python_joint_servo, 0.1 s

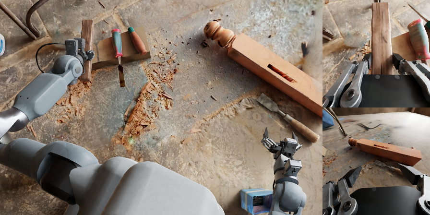R joints -94 54 39 108 28 -18 -12, 435 -338 241, 81 20 -55, 26 -97 3, 101. L joints 77 -31 -19 -86 -82 24 -27, 428 556 136, 50 23 -83, 41 -91 -1, 49. Camera 110 29 1431, 17 8 -98, 42 -91 0
right.servo_j([-1.637, 0.934, 0.680, 1.876, 0.482, -0.322, -0.215])
right.gripper.move(0.101)
left.servo_j([1.339, -0.550, -0.328, -1.496, -1.439, 0.420, -0.473])
left.gripper.move(0.049)

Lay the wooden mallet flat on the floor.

left.servo_j([1.441, -0.494, -0.379, -1.490, -1.458, 0.371, -0.404])
left.gripper.move(0.029)
